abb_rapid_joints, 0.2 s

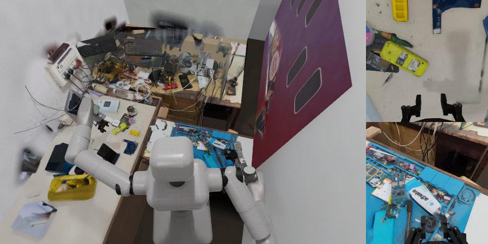R joints -71 24 31 -133 29 13 20, 245 -332 92, 79 22 -58, 26 -96 0, 26. L joints -92 59 108 -56 -4 -23 -77, 468 492 104, 0 0 -100, -94 35 0, 35. Camera -193 -19 1330, 48 -2 -88, -6 -100 -1
T_ROB_R: MoveAbsJ [-71.0,24.2,31.3,-132.7,29.1,13.0,19.8], vmax, fine, tool0;
T_ROB_R: g_MoveTo 25.6;
T_ROB_L: MoveAbsJ [-92.1,59.4,108.1,-56.3,-4.3,-22.6,-76.5], vmax, fine, tool0;
T_ROB_L: g_MoveTo 35.3;

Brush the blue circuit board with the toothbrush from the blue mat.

T_ROB_R: MoveAbsJ [-69.0,23.6,32.8,-133.0,29.0,15.3,21.6], vmax, fine, tool0;
T_ROB_R: g_MoveTo 26.3;
T_ROB_L: g_MoveTo 36.3;
